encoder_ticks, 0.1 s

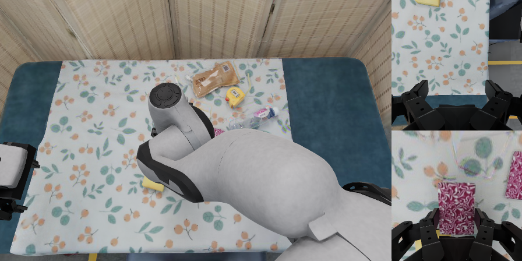R joints 23 30 10 -113 -8 144 1, 526 81 63, 2 2 -100, -15 -99 -2, 53. L joints 7 -33 11 -149 9 115 60, 342 378 296, -2 2 -100, -100 4 2, 85. Camera 240 2 863, 38 2 -92, 1 -100 -1
2306,2389,2158,760,1959,3689,2056,53,2131,1668,2177,356,2145,3356,2733,85

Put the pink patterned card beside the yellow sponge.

2364,2299,2180,676,1963,3668,2150,40,2131,1668,2177,356,2145,3356,2733,85
